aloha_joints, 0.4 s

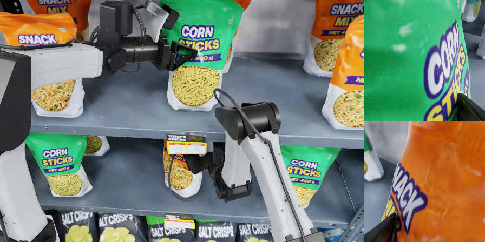R joints 21 154 54 85 -16 -3, 454 -29 -193, 77 59 -25, 60 -80 -2, 54. L joints -19 98 74 8 37 8, 445 -10 168, 53 -82 -21, -84 -55 3, 61. Camera -246 -51 551, 74 5 -67, 7 -100 0
[-0.326, 1.709, 1.296, 0.143, 0.649, 0.134, 0.62, 0.367, 2.689, 0.948, 1.479, -0.278, -0.057, 0.55]

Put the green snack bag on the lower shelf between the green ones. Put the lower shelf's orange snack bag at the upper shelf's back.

[-0.318, 1.698, 1.295, 0.158, 0.657, 0.133, 0.23, 0.363, 2.671, 0.948, 1.484, -0.283, -0.055, 0.16]
